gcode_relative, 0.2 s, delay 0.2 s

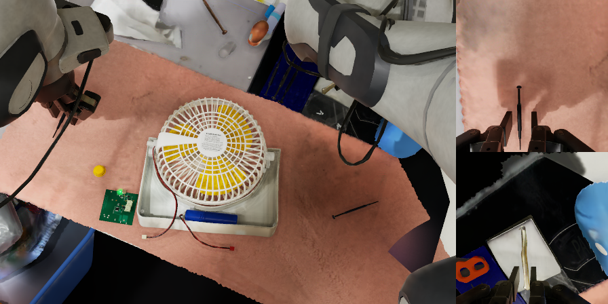R 628 -7 26, -5 3 -100, -61 -79 0, 17. L 435 369 13, 0 0 -100, -2 -100 0, 27. Camera 153 48 867, 34 8 -94, 32 -95 4

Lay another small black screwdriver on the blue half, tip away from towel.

T1 G91 G1 X0.0 Y0.0 Z5.9 A0.0 B0.0 C0.0 S17.5
T2 G91 G1 X0.0 Y0.0 Z0.0 A0.0 B0.0 C0.0 S0.3
